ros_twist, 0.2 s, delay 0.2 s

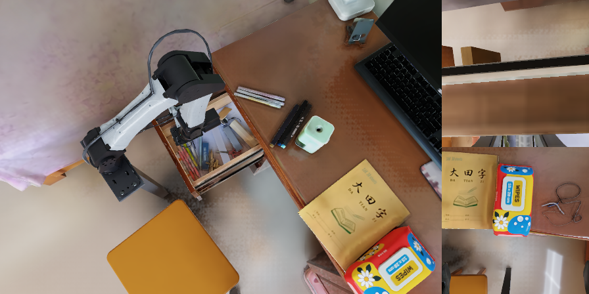R 275 -350 331, 52 0 -86, 2 -100 1, 98. L 231 342 -230, -4 35 -94, 97 -20 -12, 24. Camera 137 -5 786, 16 21 -96, 79 -61 0

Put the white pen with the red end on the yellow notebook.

right_twist: {linear: {x: 0.000, y: 0.000, z: 0.000}, angular: {x: 0.00, y: 0.00, z: 0.00}}
right_gripper: {position: 0.098}
left_twist: {linear: {x: -0.002, y: 0.001, z: -0.015}, angular: {x: 0.00, y: 0.00, z: 0.00}}
left_gripper: {position: 0.024}
